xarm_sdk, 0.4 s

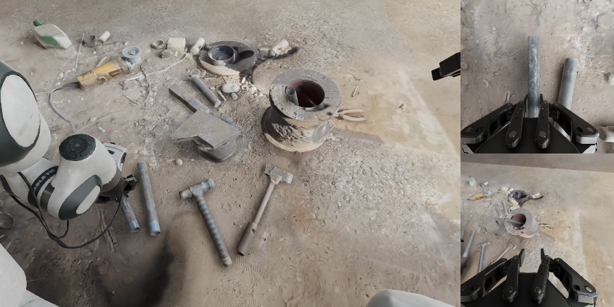R 461 -414 467, 53 18 -83, 27 -96 -4, 42. L 398 371 40, 19 12 -98, 53 -85 0, 29. Camera -16 -3 845, 59 3 -81, 3 -100 -2
right.set_servo_cartesian([461.2, -414.4, 466.8, -177.0, -33.7, 13.7])
right.set_gripper_position(401)
left.set_servo_cartesian([398.1, 370.9, 39.7, 179.9, -12.7, 32.1])
left.set_gripper_position(279)

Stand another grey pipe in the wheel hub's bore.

right.set_servo_cartesian([461.2, -414.4, 466.9, -177.1, -33.7, 13.8])
right.set_gripper_position(403)
left.set_servo_cartesian([420.1, 319.6, 118.0, 178.4, -8.6, 33.8])
left.set_gripper_position(1)
